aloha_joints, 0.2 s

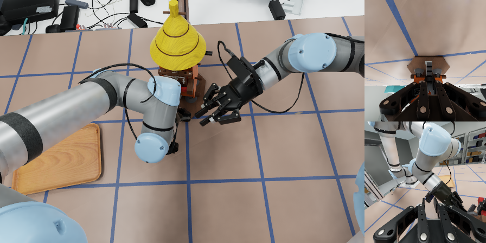R joints 86 -69 99 -68 -36 -141, 447 -50 212, -43 84 -34, 90 40 -16, 27. L joints -113 -120 -97 -187 -100 -9, 560 34 75, 72 -14 -68, 19 98 0, 16. Camera 166 -19 798, 42 4 -91, -3 -100 -5
[-1.977, -2.093, -1.690, -3.261, -1.742, -0.150, 0.18, 1.505, -1.199, 1.735, -1.187, -0.632, -2.460, 0.31]

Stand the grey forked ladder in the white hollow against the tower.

[-1.976, -2.105, -1.684, -3.252, -1.742, -0.151, 0.00, 1.505, -1.199, 1.735, -1.187, -0.632, -2.460, 0.31]
